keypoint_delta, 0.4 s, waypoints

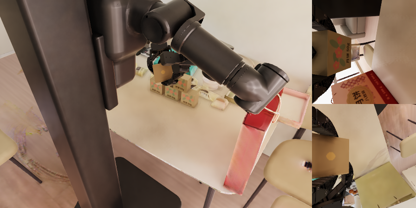R 25 606 935, -56 67 49, -16 -67 73, 86. L 34 606 949, 12 46 -88, 97 -24 0, 86. Camera 905, 0 65 76, 100 0 0

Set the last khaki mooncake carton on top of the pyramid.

R507491495501507489497491507 L501500500495500500504498500
